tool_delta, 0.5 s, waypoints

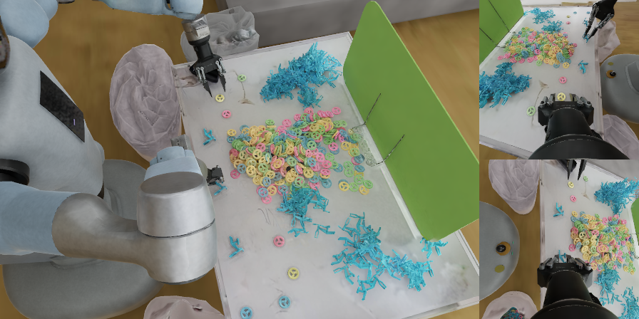R -61 973 438, 27 91 30, 93 -33 18, 22. L -73 966 761, 27 85 -44, -90 7 -43, 46. Camera 1005, 0 89 46, 100 0 0

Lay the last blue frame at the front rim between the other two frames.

R497499511500500500492 L495495502497493491499
